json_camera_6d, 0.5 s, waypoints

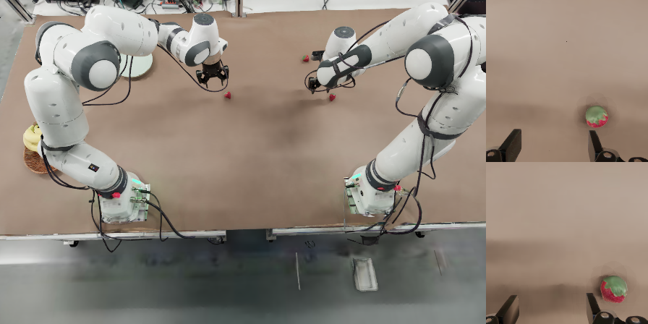R 365 -333 1266, 3 35 94, 100 -9 0, 64. L -130 -355 1234, -1 36 93, 98 -19 8, 64. Camera 1131, 0 -35 -94
{"right": {"position": [0.365, -0.333, 1.266], "rotation": [-0.087, -0.932, 0.351, 0.996, -0.092, 0.002], "gripper": 0.064}, "left": {"position": [-0.130, -0.355, 1.234], "rotation": [-0.204, -0.912, 0.356, 0.979, -0.188, 0.079], "gripper": 0.064}}

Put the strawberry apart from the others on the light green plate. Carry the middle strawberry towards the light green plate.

{"right": {"position": [0.420, -0.317, 1.249], "rotation": [-0.058, -0.933, 0.354, 0.998, -0.054, 0.023], "gripper": 0.064}, "left": {"position": [-0.089, -0.338, 1.249], "rotation": [-0.218, -0.916, 0.338, 0.976, -0.204, 0.075], "gripper": 0.063}}
